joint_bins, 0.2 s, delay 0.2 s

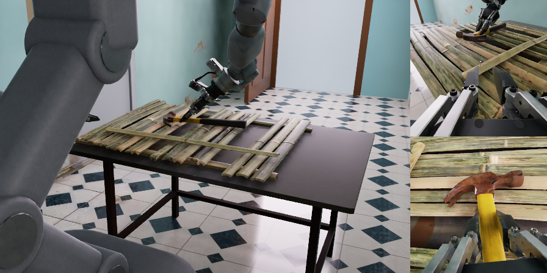R joints -7 74 -61 34 32 18 -56, 500 22 43, -14 69 -71, 98 21 0, 25. L joints 101 -72 -39 -83 -15 -37 46, 245 210 88, 76 -60 -23, -62 -79 2, 22. Camera -796 -673 483, 86 40 -32, 43 -90 1

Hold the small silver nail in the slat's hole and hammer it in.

128 127 128 129 129 127 129 138 128 128 128 128 128 128 128 65
